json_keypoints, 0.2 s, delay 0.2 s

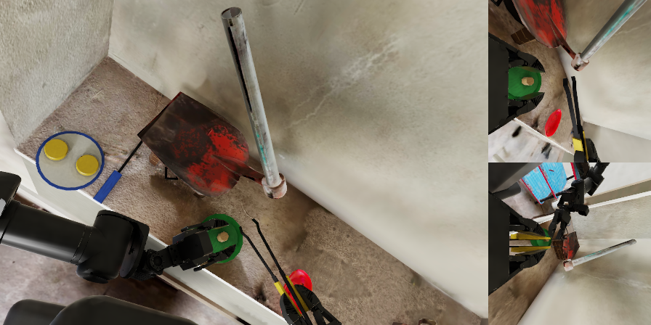R 229 -383 217, 68 65 -34, 69 -73 0, 32. L 337 -235 120, 51 -79 -34, -84 -55 1, 50. Camera 144 53 1004, 40 -29 -87, 19 -90 39
{"right": {"points": [146.6, -460.9, 258.3, 210.7, -364.5, 217.4, 246.4, -402.1, 217.5]}, "left": {"points": [275.7, -140.7, 160.8, 308.3, -254.2, 120.1, 366.5, -216.0, 119.7]}}

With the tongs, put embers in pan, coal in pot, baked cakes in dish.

{"right": {"points": [146.6, -460.6, 258.1, 212.1, -365.7, 217.2, 245.2, -400.6, 217.4]}, "left": {"points": [276.8, -139.0, 161.8, 309.6, -252.3, 120.6, 368.2, -213.7, 120.7]}}
